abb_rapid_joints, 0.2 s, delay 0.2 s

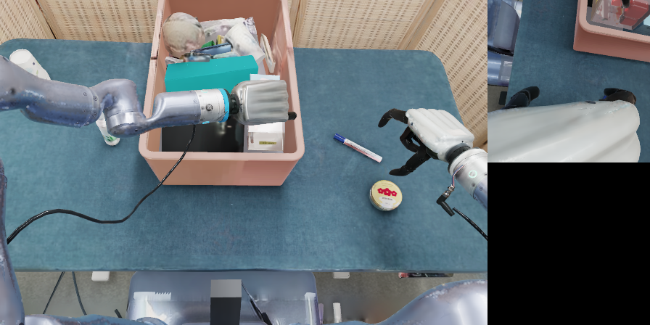R joints 5 -37 36 -124 -67 38 -9, 358 -307 259, 8 44 -89, 98 13 15, 90, tips -2 80 135, -9 154 141, -21 77 98, -34 85 78, -49 82 69. L joints -83 -79 -9 -78 95 35 26, 455 -72 219, 44 -12 -89, 3 -99 15, 73, tips -11 80 134, 0 142 143, 12 80 93, 28 85 80, 45 83 72. Camera 2 7 845, 47 -5 -88, 1 -100 6
T_ROB_R: MoveAbsJ [5.2,-37.5,35.7,-123.7,-67.0,37.5,-9.0], vmax, fine, tool0;
T_ROB_R: g_MoveTo 89.6;
T_ROB_R: Set_thumb [-1.8,79.5,135.4];
T_ROB_R: Set_index [-9.1,153.8,141.3];
T_ROB_R: Set_middle [-20.8,77.4,98.3];
T_ROB_R: Set_ring [-33.8,85.0,78.1];
T_ROB_R: Set_little [-49.4,82.0,68.5];
T_ROB_L: MoveAbsJ [-82.9,-78.6,-9.1,-77.5,95.0,35.1,25.8], vmax, fine, tool0;
T_ROB_L: g_MoveTo 72.6;
T_ROB_L: Set_thumb [-11.0,79.8,133.8];
T_ROB_L: Set_index [-0.3,141.6,142.6];
T_ROB_L: Set_middle [12.2,80.5,93.2];
T_ROB_L: Set_ring [27.8,85.4,79.8];
T_ROB_L: Set_little [44.5,83.1,71.7];

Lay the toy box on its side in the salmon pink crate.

T_ROB_R: g_MoveTo 95.9;
T_ROB_R: Set_thumb [-1.7,80.0,135.0];
T_ROB_R: Set_index [-9.2,153.3,141.4];
T_ROB_L: MoveAbsJ [-82.5,-80.0,-8.8,-76.4,95.2,35.5,26.2], vmax, fine, tool0;
T_ROB_L: g_MoveTo 28.3;
T_ROB_L: Set_thumb [-11.0,79.7,133.9];
T_ROB_L: Set_index [-0.3,141.5,142.6];
